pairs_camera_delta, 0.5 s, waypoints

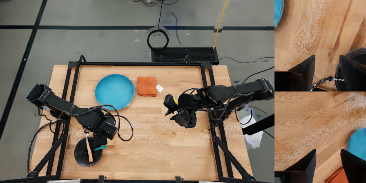R 155 119 817, -59 43 69, -74 -62 -25, 32. L -194 186 876, -6 30 95, 23 93 -28, 31. Camera 1029, 0 -41 -91

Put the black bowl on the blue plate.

R: position x=+0 y=+0 z=-1 rotation rx=+0.2 ry=+0.0 rz=+0.1 grip=+1 | L: position x=-30 y=+164 z=-37 rotation rx=-0.6 ry=-0.1 rz=+0.0 grip=+1
